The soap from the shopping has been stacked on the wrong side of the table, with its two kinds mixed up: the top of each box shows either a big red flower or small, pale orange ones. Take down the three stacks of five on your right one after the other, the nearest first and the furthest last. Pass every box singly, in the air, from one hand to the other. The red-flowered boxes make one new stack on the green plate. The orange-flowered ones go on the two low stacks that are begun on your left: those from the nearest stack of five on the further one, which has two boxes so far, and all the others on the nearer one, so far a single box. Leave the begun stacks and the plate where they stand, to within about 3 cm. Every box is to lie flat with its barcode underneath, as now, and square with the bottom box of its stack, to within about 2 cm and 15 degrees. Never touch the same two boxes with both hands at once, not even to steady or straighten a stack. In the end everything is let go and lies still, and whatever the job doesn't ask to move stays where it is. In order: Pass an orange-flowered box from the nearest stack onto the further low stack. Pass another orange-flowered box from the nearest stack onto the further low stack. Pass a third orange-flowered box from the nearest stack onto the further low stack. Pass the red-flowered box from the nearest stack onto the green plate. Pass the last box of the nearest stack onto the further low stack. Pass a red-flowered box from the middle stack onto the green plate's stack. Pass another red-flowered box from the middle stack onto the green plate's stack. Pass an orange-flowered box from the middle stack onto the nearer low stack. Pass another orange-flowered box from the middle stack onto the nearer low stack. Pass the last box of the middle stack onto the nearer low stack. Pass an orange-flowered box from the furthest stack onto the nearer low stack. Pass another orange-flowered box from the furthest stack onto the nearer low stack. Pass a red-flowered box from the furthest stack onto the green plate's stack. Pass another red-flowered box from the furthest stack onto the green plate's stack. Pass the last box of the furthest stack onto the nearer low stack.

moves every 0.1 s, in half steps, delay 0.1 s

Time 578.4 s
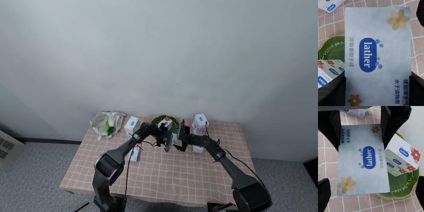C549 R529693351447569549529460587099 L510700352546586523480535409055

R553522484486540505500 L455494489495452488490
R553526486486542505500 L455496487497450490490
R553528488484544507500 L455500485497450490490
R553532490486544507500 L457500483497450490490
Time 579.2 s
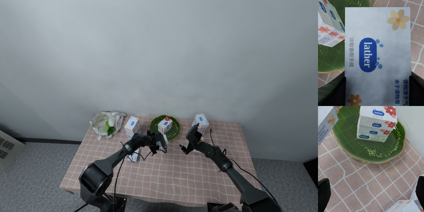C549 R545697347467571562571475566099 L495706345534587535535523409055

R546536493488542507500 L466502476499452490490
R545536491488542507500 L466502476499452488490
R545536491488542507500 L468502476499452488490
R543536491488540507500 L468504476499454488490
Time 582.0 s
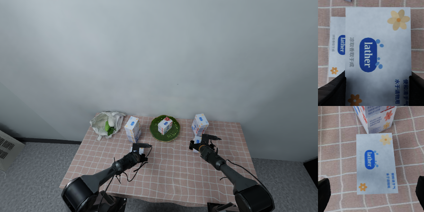C549 R569716345510582556598502479099 L466720328502593537600502491055

R505518492496498494500 L506494504504504498490
R504512496 L504494502
R502506498 L502496502
L502496502
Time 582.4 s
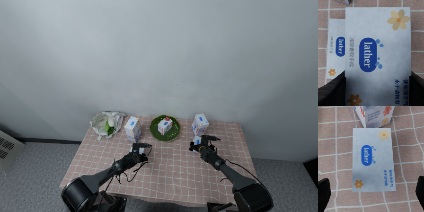C549 R570718344512583554598499481099 L467720328503592538600501490055

hold
hold
hold
R500512502 L488500505
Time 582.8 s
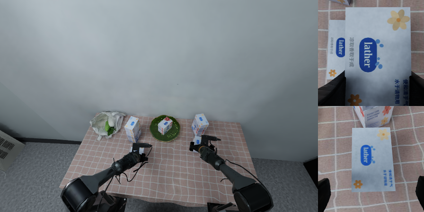C549 R570718344512583554598499480099 L467720328503592539599501490055

R500522506500498502500 L475502510502502500490
R501530510 L463506513
R501532512 L457510513500502500490
R505532512 L457530513
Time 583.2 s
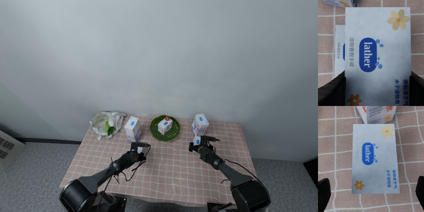C549 R569723345510583554598500482099 L463720330504592540599502487055

R505532512 L459546513
R505528512502500502477 L469548508
R505524512502500502477 L476542506498500500490
R507516510502500502488 L486530503
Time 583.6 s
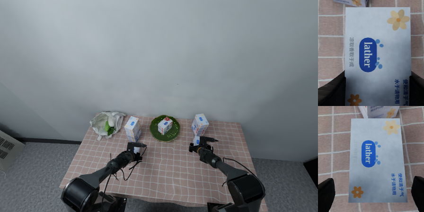C549 R570728347509583555598500482077 L458726332505591540599501486055

R507512508 L490522501
R506506506502500500460 L492518499498500500524
R504502504502500500460 L494514498498496500524
R504500502502502500460 L494512496496496500520
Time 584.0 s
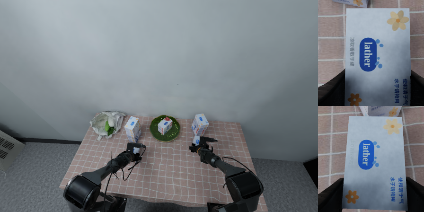C549 R570729348509583556599501483057 L457727333506591542599501484074

R504500502500502500460 L494514494494496500500
R504500502500502500460 L493514492494496500500
R504500502500502500460 L493514492494496500500
R502498500 L494510494
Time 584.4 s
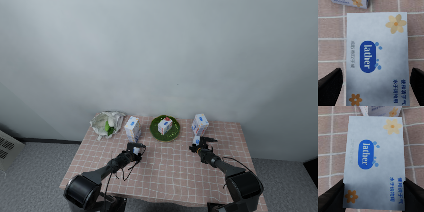C549 R570729348509583556599501483056 L457727333505591541599502484077

R502486502500498500490 L495496490
R500472502500496500490 L497480486
R492456503502482498490 L505456484500508502523
R484442505506472498490 L513438483502516502523
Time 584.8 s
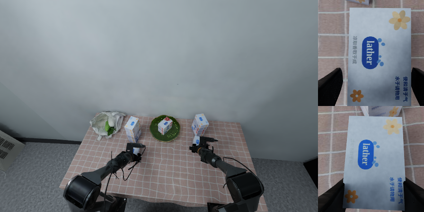C549 R570729346507584554599500486056 L456726332505592540599501486087

R475434512510462495490 L527428492506530502513
R467432514512456495490 L540426499508542501500
R459434515512452495490 L549428506510548501500
R455436515512452495490 L555430510510550501500
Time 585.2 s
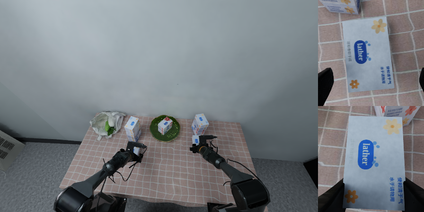C549 R567722346499584555600497508056 L461716331512590541595503468099

R451438516514452495490 L557434512512552501500
R451438516514452495490 L559436514512552501500
R451440514514452495490 L561438516512552501500
R451442512512452495490 L563438515510552501500
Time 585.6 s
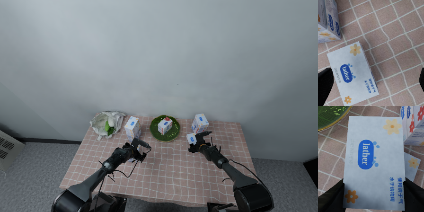C549 R560716348486582555594494534056 L469707334523588542582506444099

R449444510512452497490 L563442515510552503500
R449444510512452497490 L565448515508552503500
R447444510512454497490 L565450515508552503500
R447446510512454495490 L565450515508552501500
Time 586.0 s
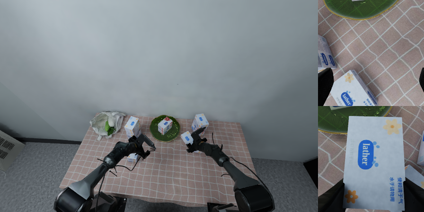C549 R552711348473582551582491557056 L478698337533586539564511424099

R447448510512454495490 L565452515508552501500
R444454508512452495490 L567452515508552501500
R442458506510452495490 L567454515508552501500
R440460504508452495490 L567454513508552501500
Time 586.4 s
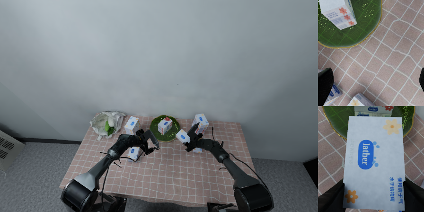C549 R546705350464581547565486575056 L488691342542584534541515410099

R438460503508452495490 L569454513508552501500
R438460501508450495490 L569454513508554501500
R440462500508452497490 L567458511508552501500
R444466500508456497490 L561464508508546501500
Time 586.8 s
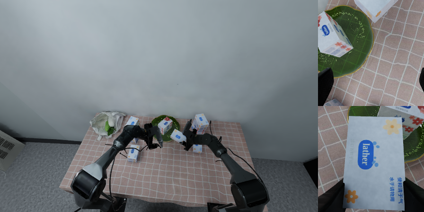C549 R538702351456581538543482588056 L497685346549583526515521403099

R452470500506466500490 L550472504506538502500
R458474499506470500490 L542478501504532502500
R462476499504472500490 L538484499502528500500
R464476499504474500490 L534488498502524500500
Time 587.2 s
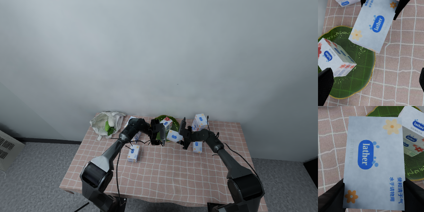C549 R532700352452582531527480594056 L504682349552583520498524403099

R468476496504476502490 L530490496502520500500
R474478496504482502490 L523490492502516500500
R476480498504484502490 L520496493500512500500
R478480498504484502490 L516502493500508498500
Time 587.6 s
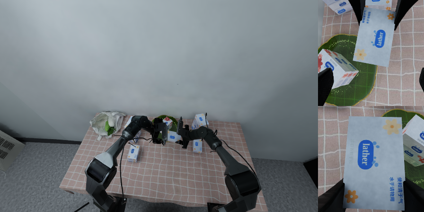C549 R530700352450582527517479596056 L507682350553583517491525404099

R478482498504482502490 L516506493498506498500
R480482497504482502490 L514506493
R482480497504486502490 L512504493
R484480497504492504490 L510500493
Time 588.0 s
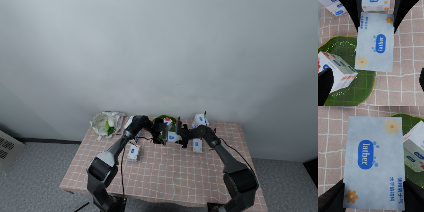C549 R528700352449583524510478597056 L507683350553583515490524404099

R486480497502496504490 L509498491
R488482497502496504490 L509498491
R488480497502496504490 L509498491
R488484497 L507496491
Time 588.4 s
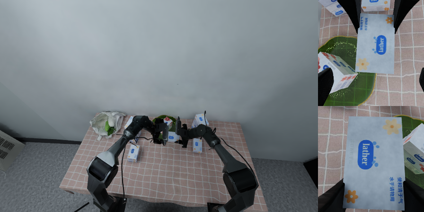C549 R528699352448582523508478597056 L508683350553583515490524404099

R492488497 L506498494
R496492498 L504498496
R500494500
R500494500
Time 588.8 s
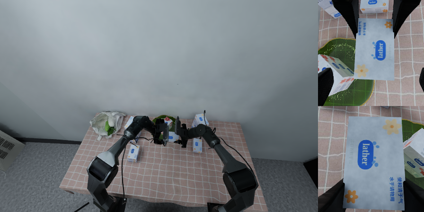C549 R527698352447582523508478597055 L509683349554583515489524404099

R500496500
hold
hold
hold
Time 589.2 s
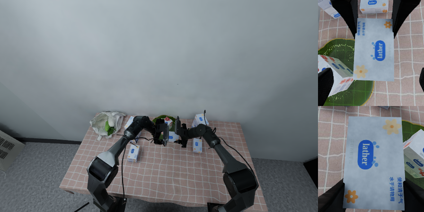C549 R527698352447582523508477597055 L509683349554583515489524404099

hold
L504516506
L511534509
L517556515500502498500
L520572521
L519562519498504498477
L519548517498504498477
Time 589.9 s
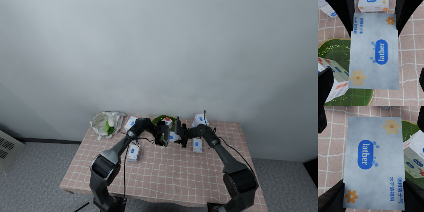C549 R527698352447582523508477597055 L511693351555583513488524404090

L515528511498502498487
L513518507
L508508505502500500460
L504504506502500500460
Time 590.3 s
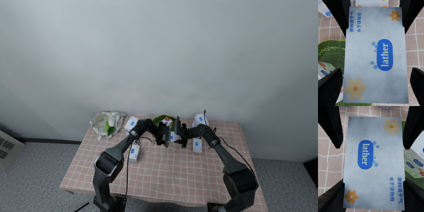C549 R527698352447582523508477597055 L513696352556582512487523404064

L502504504502500500460
L502504502500502500460
L502504502500502500460
L502504502500500500460
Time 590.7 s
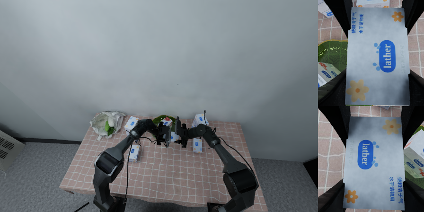C549 R526698352447582523507478597055 L513696352556582512487523404057

L502504502
R504500502500502500540 L502504502
R508500499500502500540
R520496497500508502538 L488502501498494500490
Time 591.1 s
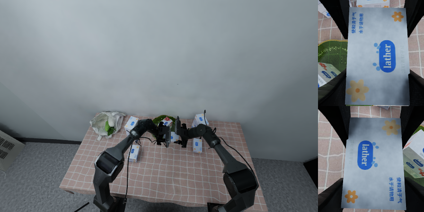C549 R526697352447581524508477597081 L513698352555583511486523404057

R532498494496514500518 L474494502500486498490
R546506493492528501500 L458494497498472494490
R556512492488540503500 L449490494497460492490
R560522494488546503500 L445488490497452492490
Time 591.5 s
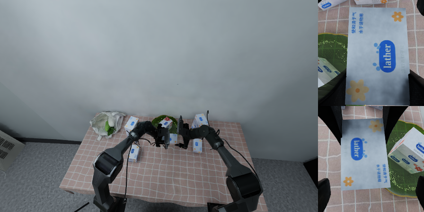C549 R531694351448580529519478596099 L509700350554583514495520402057

R562530495488550501500 L447490486497450492490
R562536495488550501500 L449492484497450492490
R560538496488550501500 L449494484499450492490
R560538498488550501500 L451494482499450492490
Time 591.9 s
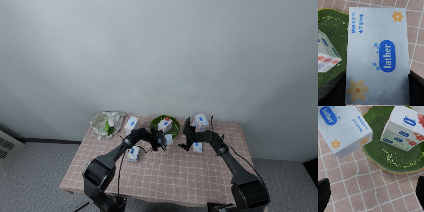C549 R539697350455580538545483588099 L501702346551582525521516404057

R558540498488550501500 L450496480500450494490
R558542498488550499500 L454496477500452494490
R558544498488550499500 L454498477500452494490
R558544498488550501500 L454498477500454494490
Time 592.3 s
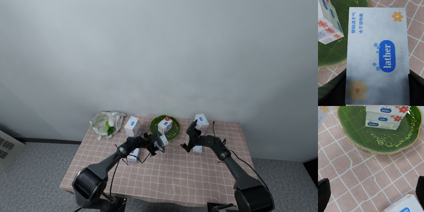C549 R546701349465582545568489573099 L494704341544583535546512412057

R556544496488550501500 L454498477500452494490
R554544496488550501500 L456498477500452494490
R554546496490548501500 L456498477501452492490
R552546496490548501500 L456498479501454492490
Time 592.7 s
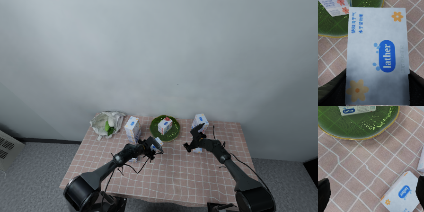C549 R554706348476584549586494551099 L487707335535584542568509427057

R550546496490548501500 L456498479501454492490
R550546496488548501500 L458498479501454492490
R548550494488548499500 L458498477503454492490
R546556493486546499500 L458500477501454492490
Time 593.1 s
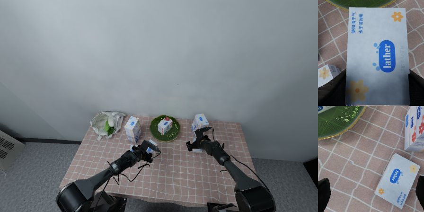C549 R561711348488585551597498526099 L480709331525584548584506446057

R546558493486548499500 L456502475502454494490
R544558493488548501500 L454506475500454494490
R540556493488544499500 L454506477500456496490
R529546492490530499500 L465500487502468496490
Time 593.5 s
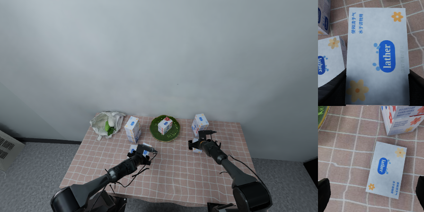C549 R567717348500588548600501498099 L474711326515585551595502469057

R523544492490522497500 L469500492502474498490
R521544490490518497500 L474500496502478498490
R521544488490518497500 L474502496502478498490
R519540489490516497500 L476500498504482498490
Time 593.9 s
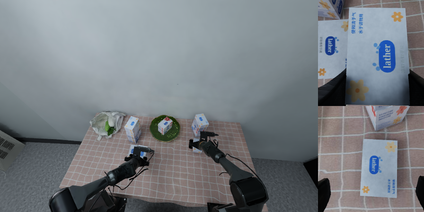C549 R569721348505588546599503485099 L470713324509586551598501482057

R515534487492510495500 L482496499504488500490
R511534487492504495500 L482494507504494500490
R509536489491500493500 L483492511
R509540489491498493500 L481494515
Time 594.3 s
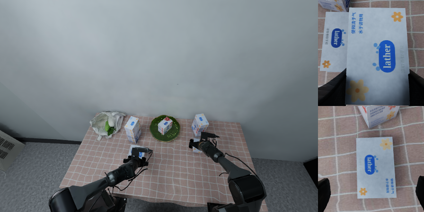C549 R570723348507589545598503479099 L468714324506586551599500487057

R507538491494496494500 L483494515
R507530491494496494500 L489492511
R507524491494496494500 L495492508
R507520491494498494500 L496490506
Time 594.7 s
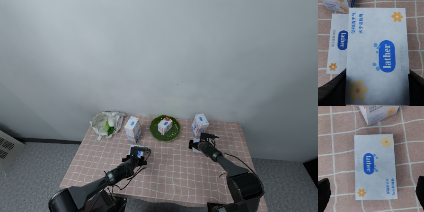C549 R570725348507589545598502480099 L466715325506586551599501487057

R507520491494498494500 L496490506
R509520491496498494500 L496490506
R507520491496496494500 L496490506
R507516491496498496500 L498492504
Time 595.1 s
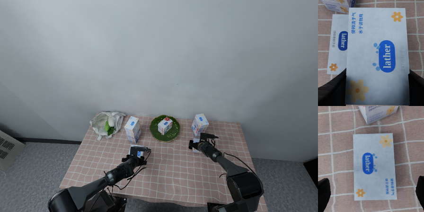C549 R570726347508590544598501480099 L466714325506586551599500487057

R504510494 L498494504
R502504496 L498498502
hold
hold
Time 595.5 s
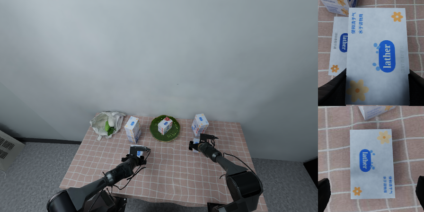C549 R570727347509590543598500480099 L466714325507585552599500487057

hold
hold
R500510502 L489500509
R500522502 L477502516
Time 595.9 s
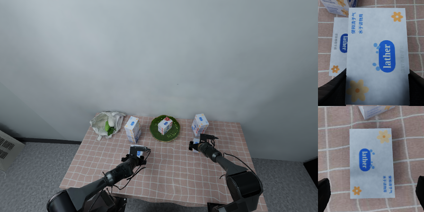C549 R571728346509590543598500481099 L465713326506585552599500487057

R500532502 L467504520
R500534502502500502500 L467508520500502500490
R498532504 L467518520
R498532504 L469526520
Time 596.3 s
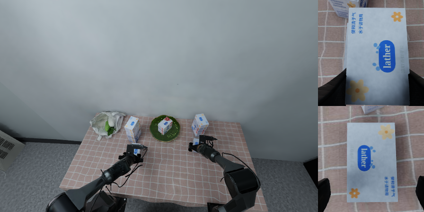C549 R570733346508590543598500482099 L460714330506584553599501487057

R498528506502500502477 L477528516
R500524504502500502477 L487526511
R500516504502500500488 L494520504500500500490
R502512504 L498518502
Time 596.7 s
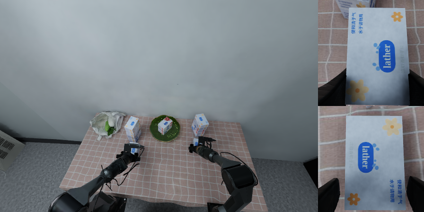C549 R570737347507590544599500484077 L456717332507584554599501487057

R502506504500502500460 L500514502500500500523
R500502502500502502460 L502510500498500500523
R500500500500502502460 L502508500498500500519
R500500502500502502460 L500510498
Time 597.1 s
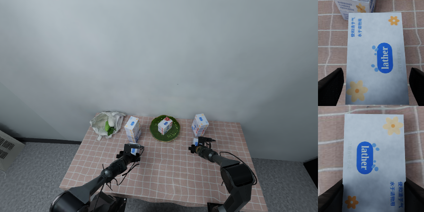C549 R570738347508590544599500483056 L456718332507583555599501486078

R500500502500502502460 L498510498
R500500502500502502460 L498510496
L498508496
R500486502500498500490 L499494492
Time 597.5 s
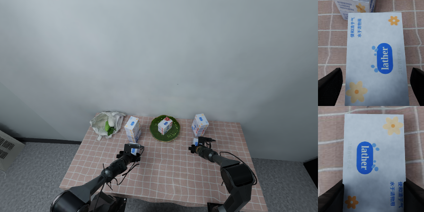C549 R570738347508590544599500483055 L456718332507583555599501486078

R500472502500496500490 L497480486
R492456501502482498490 L505458486500508502522
R486440505506472496490 L513440487502516502522
R479430510508462493490 L530432496506530502513
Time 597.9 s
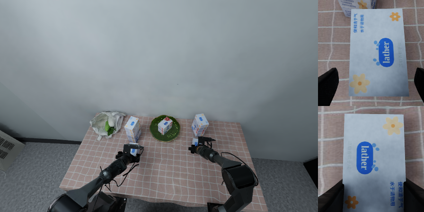C549 R569735346504590543600500491055 L456714330507584554599502484098

R475430510509458491490 L540432499506540502500
R467432510509454491490 L547436507508546503500
R463434509510454493490 L551440510510548503500
R459436509510452493490 L551444514510548503500
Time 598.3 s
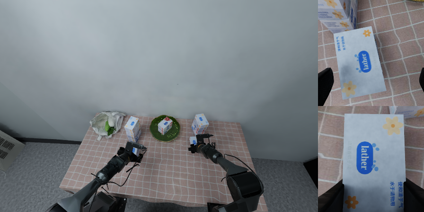C549 R565727347497589545599496515055 L463706331519583553592504461099

R455438509510452493490 L553444516510548501500
R453438510510452493490 L555448518508548501500
R451438510510452493490 L558452520508550501500
R448438508510452493490 L560458520508550503500
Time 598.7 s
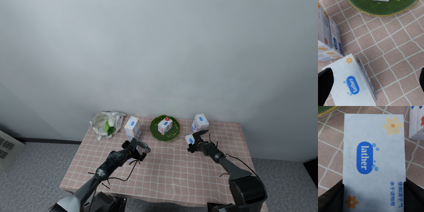C549 R560720348488589545592492539055 L471698334532580551578508438099

R444438506510452495490 L560458520508550503500
R444440506510452495490 L560458520508550501500
R444440506510452495490 L560460520506550502500
R444440504510450495490 L562460520506550502500
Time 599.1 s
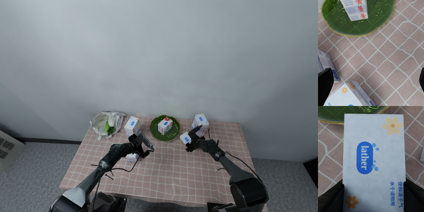C549 R552714349479588543579489561055 L480692338543579544558513420099

R442440502510450493490 L562460520506548502500
R442444502510450493490 L562462520508550501500
R442446502508452495490 L562462520508550501500
R442452502506452496490 L563464517508550501500
